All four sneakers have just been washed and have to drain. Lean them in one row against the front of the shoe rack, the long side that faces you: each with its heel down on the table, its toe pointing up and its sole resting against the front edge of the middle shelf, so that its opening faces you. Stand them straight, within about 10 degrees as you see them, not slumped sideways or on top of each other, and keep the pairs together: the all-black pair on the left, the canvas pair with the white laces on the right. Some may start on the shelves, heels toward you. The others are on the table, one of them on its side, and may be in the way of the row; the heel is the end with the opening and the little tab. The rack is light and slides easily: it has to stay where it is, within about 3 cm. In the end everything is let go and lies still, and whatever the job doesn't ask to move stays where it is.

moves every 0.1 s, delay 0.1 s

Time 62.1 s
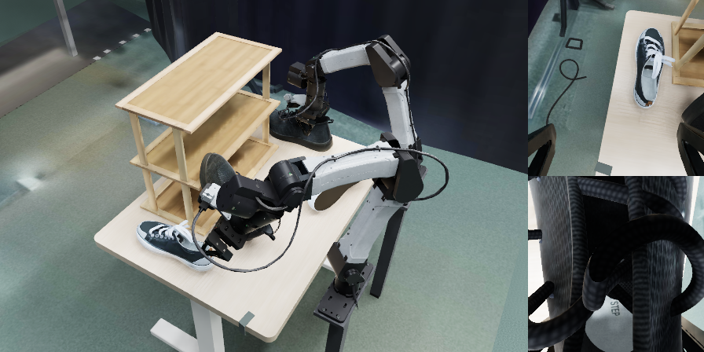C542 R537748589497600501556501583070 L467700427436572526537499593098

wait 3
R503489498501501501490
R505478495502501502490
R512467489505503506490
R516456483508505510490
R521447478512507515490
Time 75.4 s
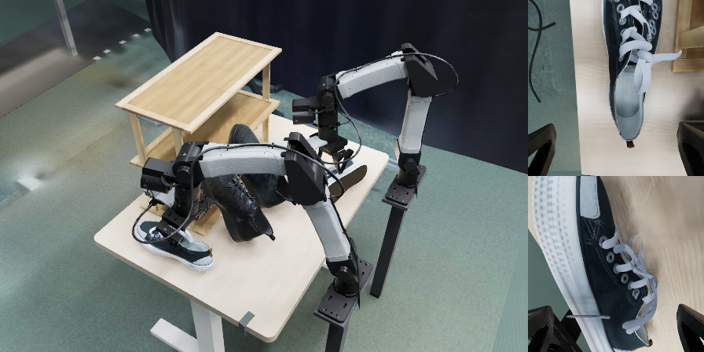C542 R546738529510598485441518579097 L445726453486598511551498586098

R491491495494493502500 L491512507494501494500
R491491495494495501500 L491513508495501495500
R491491496494496502500 L493513507495501495500
R490491495495496502500 L494512506496501495500
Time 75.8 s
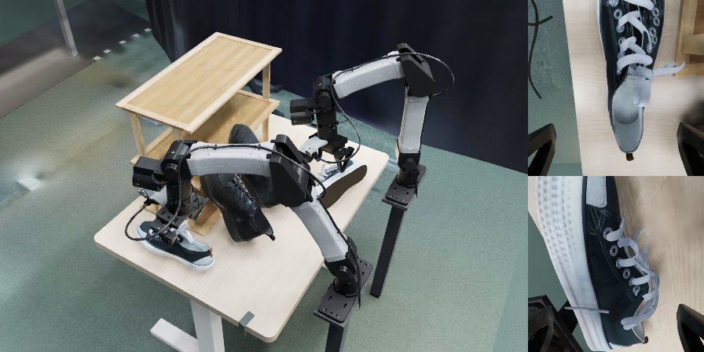C542 R547738530515598485437522574097 L442729455491599508552498585098

R490491495495497503500 L494511506496501496500
R490492495495497502500 L494512506496501496500
R491492496495497502500 L496512506496501496500
R489492495495498503500 L497511505496500497500
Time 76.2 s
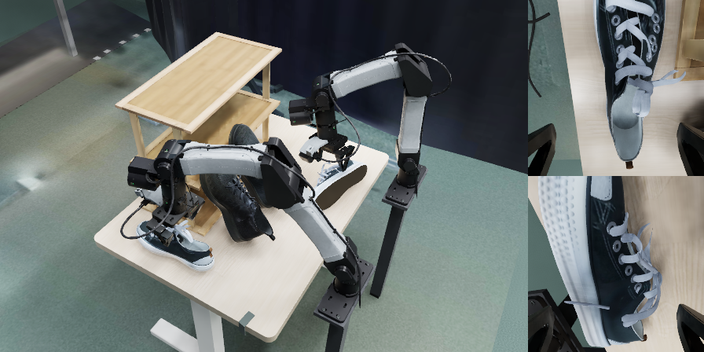C542 R548738530518597484435524572097 L440731457494600506553498585098

R488492495496499504500 L499509502497500497500
R488492494496500504500 L500507501497500498500
R489492494496500504500 L499506501497500498500
R489492494496500504500 L500507501497500498500
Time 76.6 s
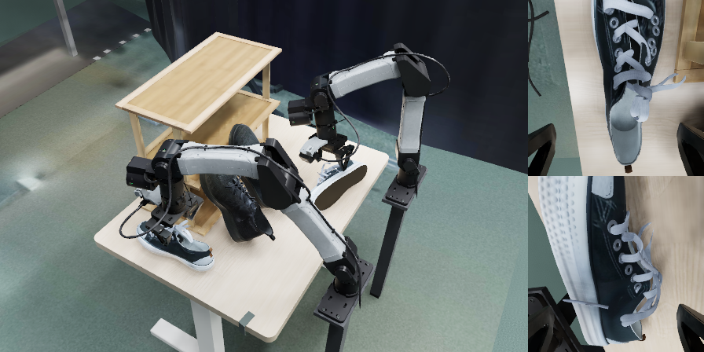C542 R547738530519597484434525571097 L440731458495600505553498585098

R491493494496500503500 L500507501498500498500
R495496495497501502500 L501507501
R498498496 L500504500
R499499498
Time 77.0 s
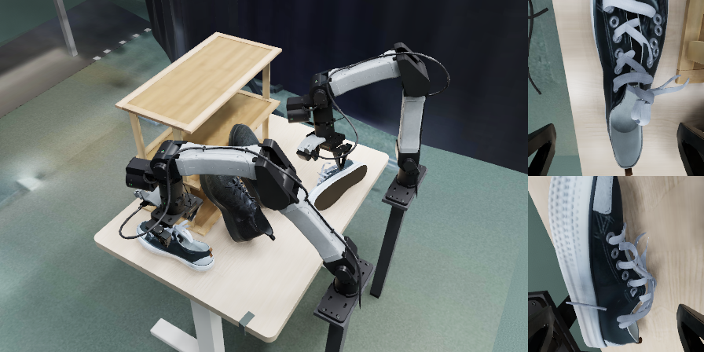C542 R545736529516597481433525570097 L440733458497600504553499585098

hold
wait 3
R500501498 L502503502
R501503495500500501500 L503506505
R503506492499500502500 L506512507500501499493
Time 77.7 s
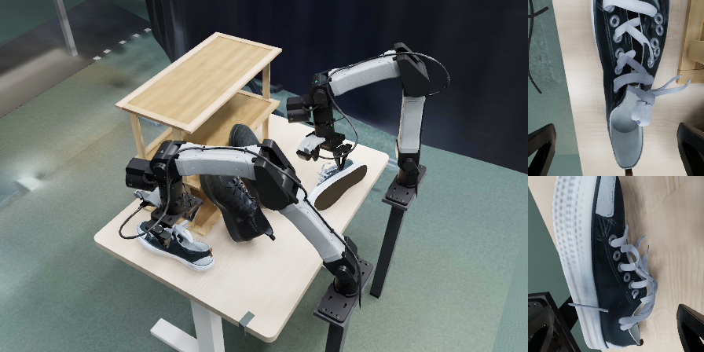C542 R545736529516597480433525570097 L440733458497600503553499585098

R505510489 L508517509499501499493
R510520486498500501500 L509525506
R513526485 L508530505
R514529487 L507530501
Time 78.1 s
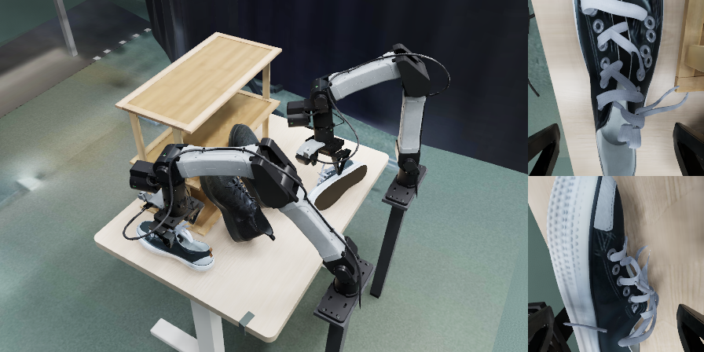C542 R544741527513597479432524570097 L440740462497600503554499584092

R514526489 L506526499
R512523492 L505522498
R512520493 L505520498
R512516494 L506517498
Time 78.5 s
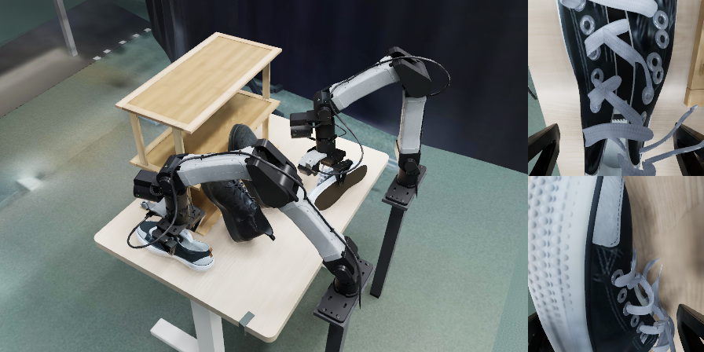C542 R545748524511597479432523569097 L440747462496600503554500584092

R512515495500500497500 L506517498
R512515495500500497500 L506517498
R512516495500500497500 L507518498
R512517495500500496500 L507518498
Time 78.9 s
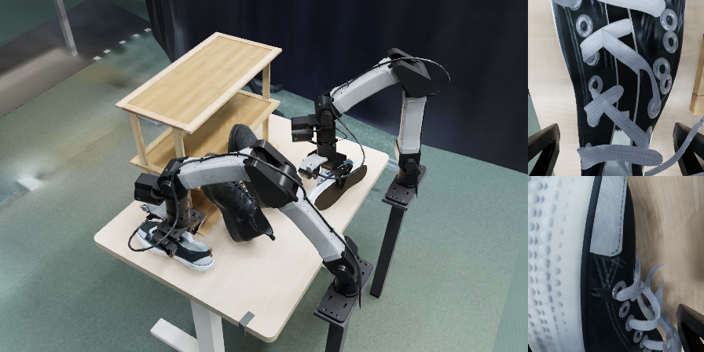C542 R546751523510597479432522570097 L440751462496600503554500584092

R512517495500500496500 L507518498
R512516496500500496500 L506517498
R512512497500500496500 L507514498
R512510497500500496500 L507511498
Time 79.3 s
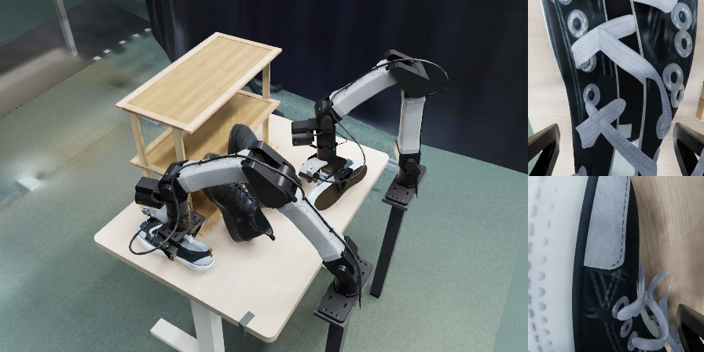C542 R546753522511597479432523570097 L440753462496600503554500584092

R511509497500500497491 L507509498500500498488
R511508497500500497491 L506508498500500498488
R511508497500500497495 L507508498500500498494
R511508497500500497500 L506507498
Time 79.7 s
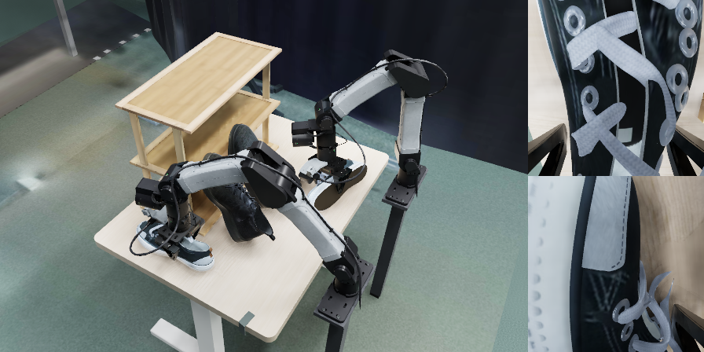C542 R546754522511597479432523570089 L440754462496600503554500584080

R508505498 L505505498
R504503499 L502502499
R502501500500500499460 L501501500500500500460
R501501500500500500460 L500499500500500500460
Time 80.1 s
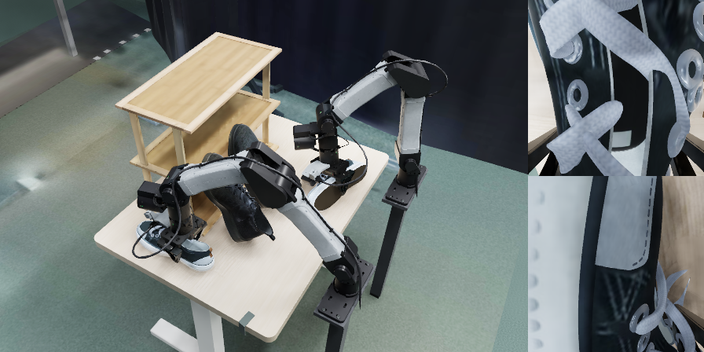C542 R548756522513597479432524570080 L442756462498600502554499584071

R501500499499500499460 L500499500500500500460
R502500500500500499460 L500499500500500500460
R502500500500500499460 L500499500500500500460
R501500500500500500460 L500499500500500500460
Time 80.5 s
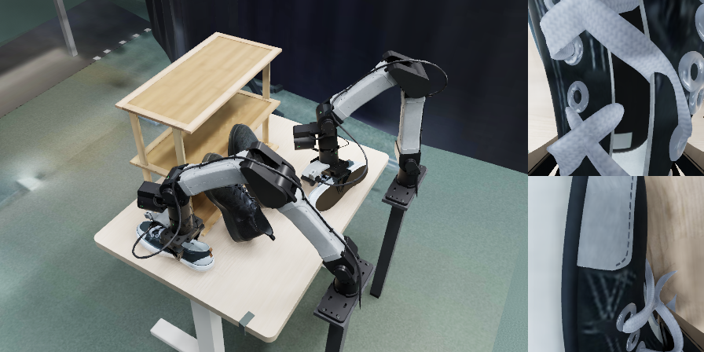C542 R548756522512597479433524570068 L442756462498600502553500584060

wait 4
R501492502501500500490 L502488498501499501490
R501484504502501501490 L504478497501499502490
R500480508506503503490 L509466493503497506490
R494475513510504507490 L514455489505495509490
R489476519513506511490 L515445488507494513490
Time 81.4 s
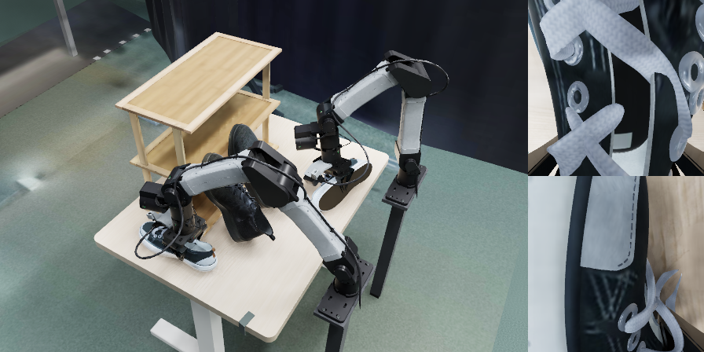C542 R551754522515597480434525571067 L445755460500600502553499585060

R490479522516507511490 L511438487509492517490
R491484521515507510490 L507444488509492517490
R494488522516507509490 L512449489509492517490
R495490524517507509490 L516453489509493517490
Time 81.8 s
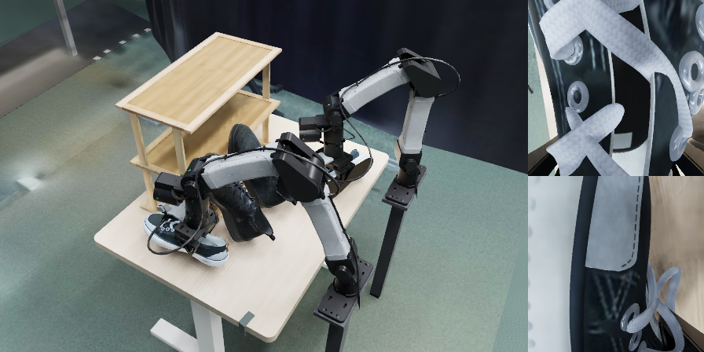C542 R550750527508599491437512576067 L452742456489599506548501588060

R493490525518508510490 L519453489509493516490
R492488526519508511490 L518450491510494518490
R493488528520508511490 L518449494510495518490
R493488527520508511490 L519453495509496517490
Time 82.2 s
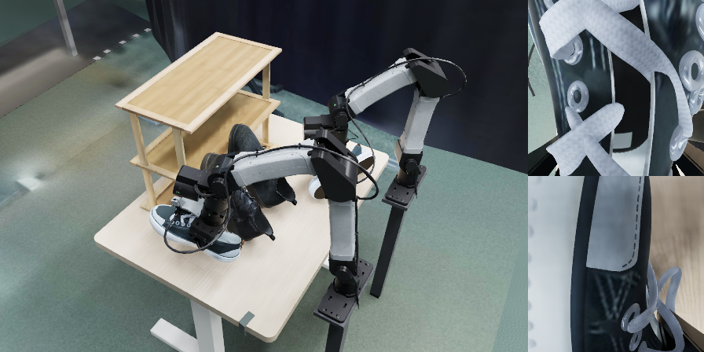C542 R551750532503600504441498581066 L460732452476597510543501590060

R493487530521509511490 L520454498509497516490
R492486532522510512490 L522455500508498516490
R492486529520509512490 L517461501507499513490
R492485531522509512490 L520461503507500512490
